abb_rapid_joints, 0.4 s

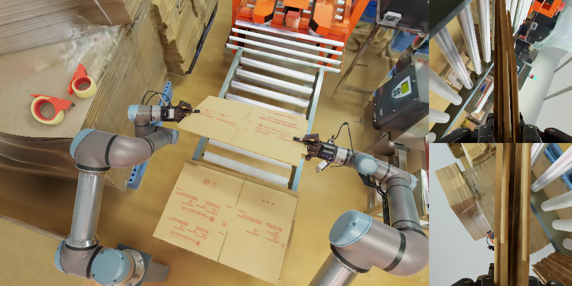R joints 80 -46 76 -63 -9 -207, 713 -124 1034, 4 100 -7, -49 -4 -87, 28. L joints 95 -32 84 -207 -161 87, 731 347 1000, 37 -92 -14, 48 6 88, 29. Camera 83 41 2126, 42 14 -90, 32 -95 0
T_ROB_R: MoveAbsJ [79.9,-46.3,76.1,-62.8,-8.6,-207.4], vmax, fine, tool0;
T_ROB_R: g_MoveTo 28.1;
T_ROB_L: MoveAbsJ [95.1,-32.0,83.8,-206.5,-161.0,86.6], vmax, fine, tool0;
T_ROB_L: g_MoveTo 29.3;

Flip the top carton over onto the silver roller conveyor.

T_ROB_R: MoveAbsJ [80.1,-41.9,73.7,-64.2,-8.5,-214.9], vmax, fine, tool0;
T_ROB_R: g_MoveTo 0.2;
T_ROB_L: MoveAbsJ [94.9,-24.1,76.7,-217.1,-160.5,83.1], vmax, fine, tool0;
T_ROB_L: g_MoveTo 0.4;
